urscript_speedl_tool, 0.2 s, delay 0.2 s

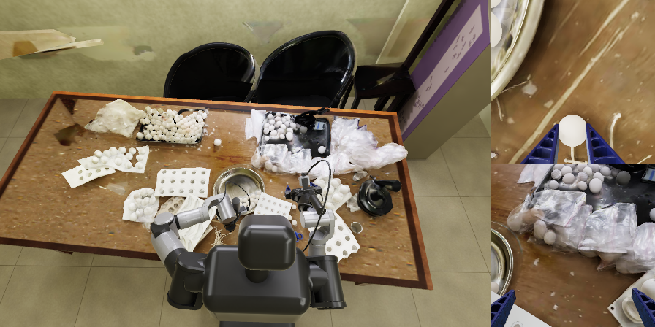R 228 1194 528, -12 56 82, 99 -2 15, 103. L -130 1405 388, 0 100 0, 46 0 -89, 24. Camera 1426, -2 88 48, 100 2 0

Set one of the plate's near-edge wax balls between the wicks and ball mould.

speedl(in_tool([0.000, 0.000, 0.000, 0.00, 0.00, 0.00]), a=5) # right
rq_move(0) # right
speedl(in_tool([-0.005, -0.001, -0.021, 0.00, 0.00, 0.00]), a=5) # left
rq_move(211) # left
